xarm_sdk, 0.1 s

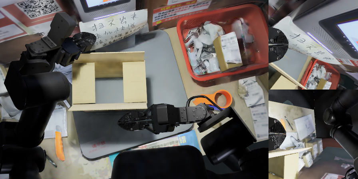R 205 51 348, 9 89 -45, 99 -10 0, 0. L 487 103 352, 41 -58 -71, -82 -57 0, 0. Camera 152 25 1181, 18 -3 -98, -18 -98 0
right.set_servo_cartesian([204.7, 50.8, 348.4, 179.9, -63.3, 84.2])
right.set_gripper_position(0)
left.set_servo_cartesian([487.3, 103.1, 351.5, -179.9, -45.0, -55.2])
left.set_gripper_position(0)

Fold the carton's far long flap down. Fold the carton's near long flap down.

right.set_servo_cartesian([216.6, 47.1, 329.4, 180.6, -63.0, 83.3])
left.set_servo_cartesian([476.8, 105.9, 334.9, -180.0, -45.1, -54.9])
